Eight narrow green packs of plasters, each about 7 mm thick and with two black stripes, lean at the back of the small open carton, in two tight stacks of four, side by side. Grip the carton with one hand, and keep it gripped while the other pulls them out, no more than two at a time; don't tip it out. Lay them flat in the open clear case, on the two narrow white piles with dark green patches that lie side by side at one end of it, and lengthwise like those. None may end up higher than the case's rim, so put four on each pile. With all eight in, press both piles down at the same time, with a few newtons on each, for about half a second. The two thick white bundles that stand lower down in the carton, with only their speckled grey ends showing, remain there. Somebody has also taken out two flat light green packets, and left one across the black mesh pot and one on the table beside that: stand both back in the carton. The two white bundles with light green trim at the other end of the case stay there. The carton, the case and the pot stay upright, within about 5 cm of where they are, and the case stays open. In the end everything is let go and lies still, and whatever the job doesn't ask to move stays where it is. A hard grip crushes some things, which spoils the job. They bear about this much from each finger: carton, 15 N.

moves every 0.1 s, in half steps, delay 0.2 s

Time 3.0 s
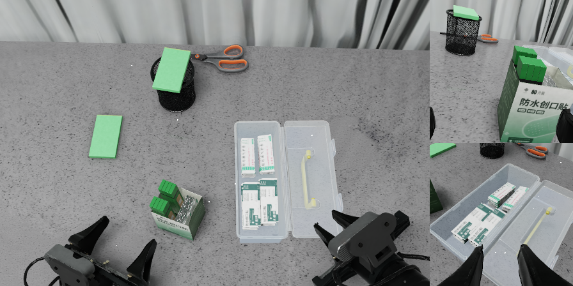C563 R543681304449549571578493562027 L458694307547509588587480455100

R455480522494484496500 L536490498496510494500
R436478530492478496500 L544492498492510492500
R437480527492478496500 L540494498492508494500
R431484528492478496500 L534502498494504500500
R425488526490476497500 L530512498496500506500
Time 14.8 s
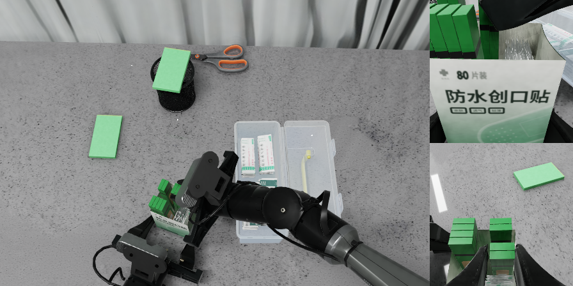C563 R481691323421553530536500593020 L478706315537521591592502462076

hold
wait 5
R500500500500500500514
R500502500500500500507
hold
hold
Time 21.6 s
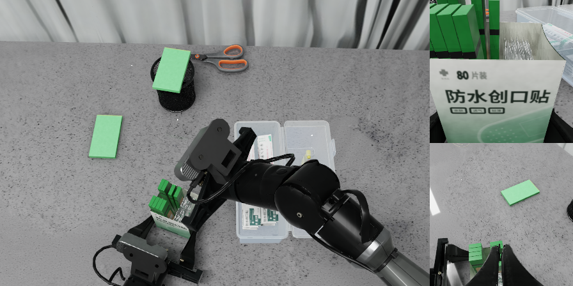C563 R486665321427557537547502588005 L478706315537521591592502462076

R471564518506486506514
R475558519504490504507
R479552519504492504500
R483542515504494504500
R485538513504494504500
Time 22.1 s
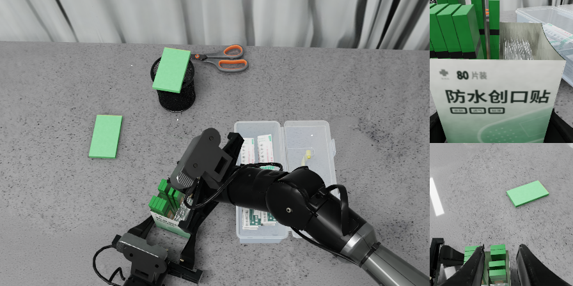C563 R481675324423554534540501592025 L478706315537521591592502462076

R488532509502494504500
R490528503
R492524498
R492522496
R492522492
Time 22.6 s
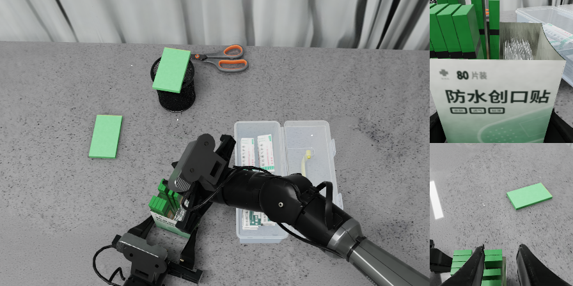C563 R479681326420550534538499592025 L478706315537521591592502462076

R491518490496494500500
R491518486496494500500
R489518485496494498500
R491516484496494498500
R493512486496494498500
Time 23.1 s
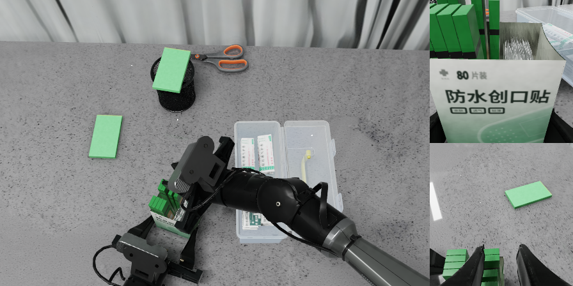C563 R479683327420550535539498592025 L478706315537521591592502462076

R493508484496494500500
R493506484496494500500
R493506484496494500500
R493504484496494498500
R495506484496494498500
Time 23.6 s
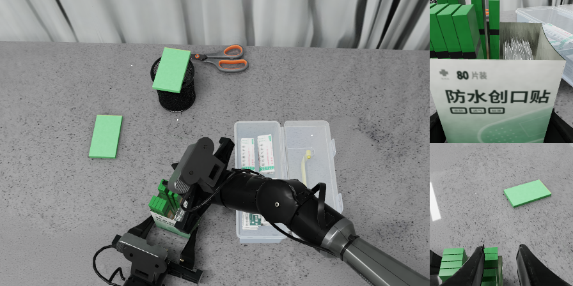C563 R478684327420550535539498592025 L478706315537521591592502462076

R495504488496496498500
R498504492
R500502496
hold
hold
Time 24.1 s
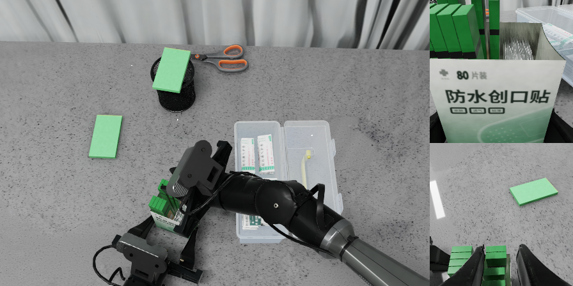C563 R478685325420551532537500593025 L478706315537521591592502462076

hold
hold
R500500498
R500504494
R502506492
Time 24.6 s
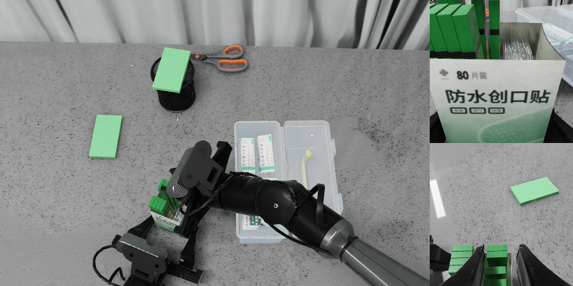C563 R478685325420551532537500593025 L478706315537521591592502462076

R503508490
R504502494
R502494498
R502492502
R502496502
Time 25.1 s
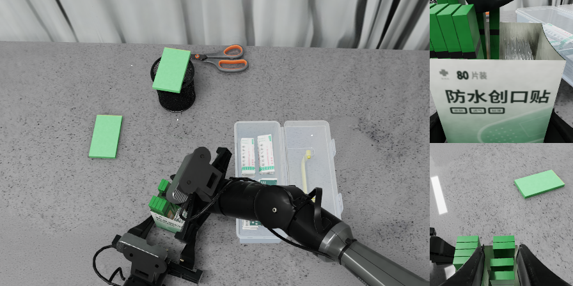C563 R478688323421553531536501593025 L478706315537521591592502462076

R502506502
R500514502
R500514502
R500514502
R500510502
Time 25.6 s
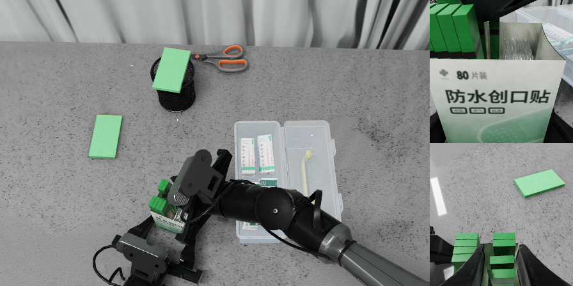C563 R478690323420551532537500593025 L478706315537521591592502462076

R500508500
R500506500
R500504500
R500504500500500500495
R500504500500500500495
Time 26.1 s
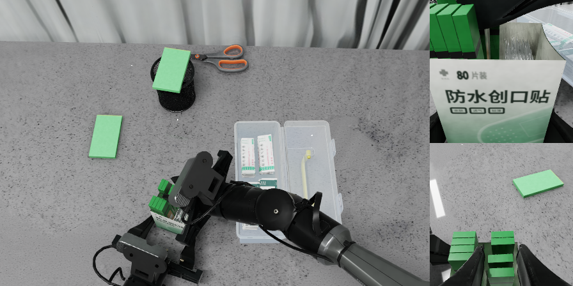C563 R478690324420551532537499593025 L478706315537521591592502462076

R500504500500500500490
R500504500500500500490
R500502498500500500490
R500502498500500500495
R500502498500498500495
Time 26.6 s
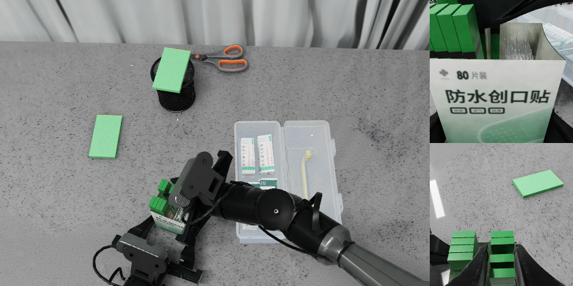C563 R478691324420550533537499593019 L478706315537521591592502462076

R500492498500498500495
R502484498498498500505
R502452496
R500420494
R504382496
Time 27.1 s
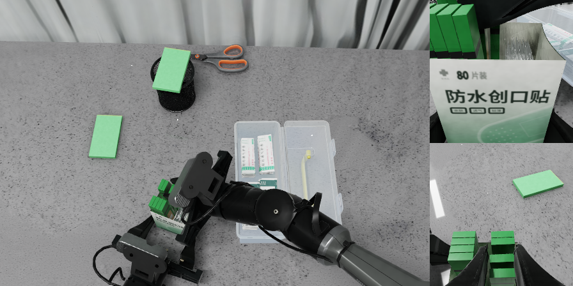C563 R478690323420551531537500593019 L478706315537521591592502462076

R510358495
R532366496502512502500
R554382499502524500500
R562420503500536502500
R562448505500544502500
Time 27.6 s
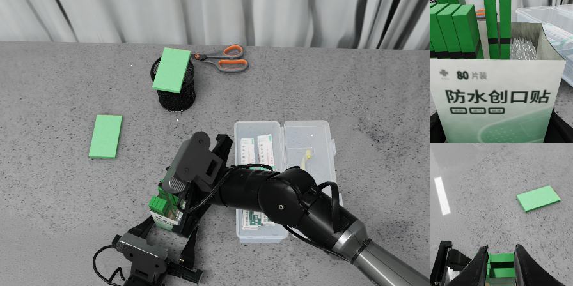C563 R481670321422554532539501592019 L478706315537521591592502462076

R552468505500546504500
R546484507502546504500
R543490510502546504500
R543488512504546504500
R543484514506548504500
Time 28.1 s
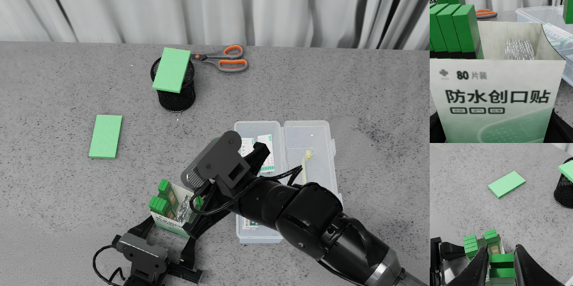C563 R492667319436559550564504577019 L478706315537521591592502462076

R545484514506548502500
R547486513508548502500
R547488513508548500500
R547488515508546498500
R545486516510544497500
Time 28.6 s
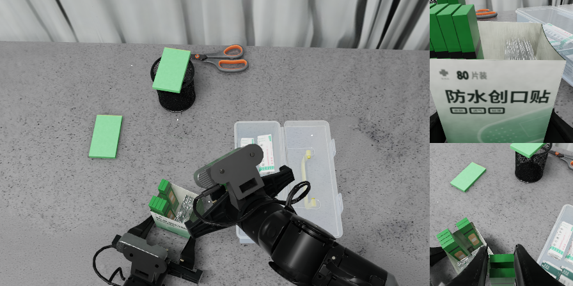C563 R500668317455561564584506554019 L478706315537521591592502462076

R535484518512532497500
R529480522514528495500
R525480523514524495500
R525482523514524493500
R523482525514522493500
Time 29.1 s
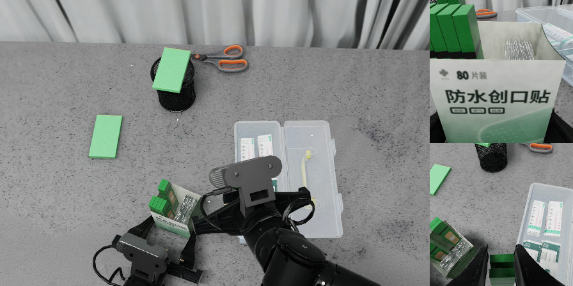C563 R508670314473564572595507530019 L478706315537521591592502462076

R517482525516518493500
R519480527516518491500
R521480527516518491500
R517480527516514491500
R513478527518510491500
